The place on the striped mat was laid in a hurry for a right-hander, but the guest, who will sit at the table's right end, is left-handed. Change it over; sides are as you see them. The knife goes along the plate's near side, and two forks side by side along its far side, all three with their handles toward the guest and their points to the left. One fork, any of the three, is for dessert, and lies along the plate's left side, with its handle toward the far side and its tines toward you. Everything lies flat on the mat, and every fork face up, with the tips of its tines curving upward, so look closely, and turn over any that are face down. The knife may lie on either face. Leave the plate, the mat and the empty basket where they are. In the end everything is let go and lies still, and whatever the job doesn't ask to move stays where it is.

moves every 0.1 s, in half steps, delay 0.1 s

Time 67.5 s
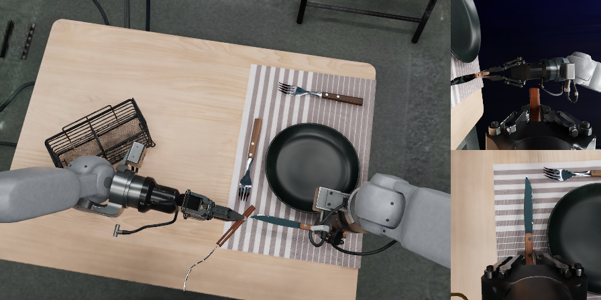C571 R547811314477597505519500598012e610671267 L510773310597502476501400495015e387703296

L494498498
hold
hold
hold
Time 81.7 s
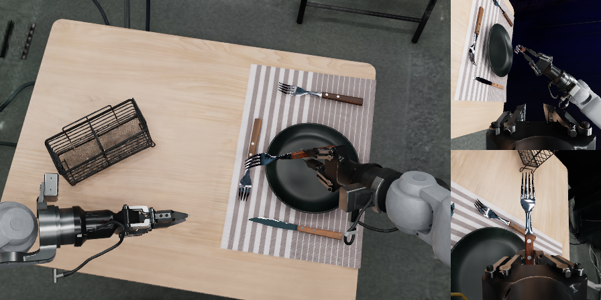C571 R541792353452572550496442581014e619683257 L483763309595528513528404503030e358692245

R530510549476516491490
R536512550475516489490
R534510553475516489490
R537510556474516491490
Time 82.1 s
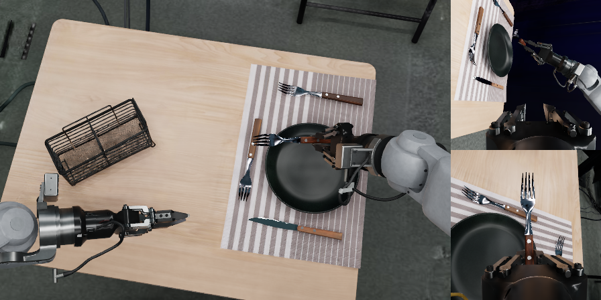C571 R547796361462584539503459591014e612681267 L483763309595528513528404503030e358692245

R539512558474516491490e456516552
R545520562475516489490e450526556
R545526562476518491490
R530516543486512495490
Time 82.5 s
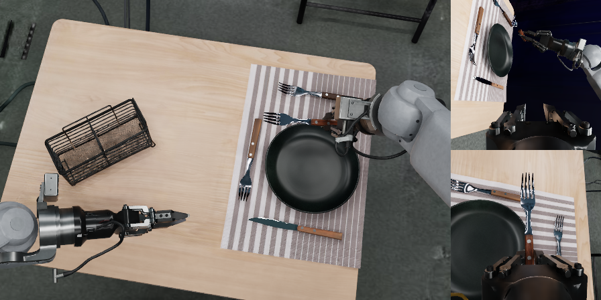C571 R554799372471593524510478597014e603684277 L483763309595528513528404503030e358692245

R530518539490510494490
R529526533486508495490
R528526537486508495490
R523516525492506496490
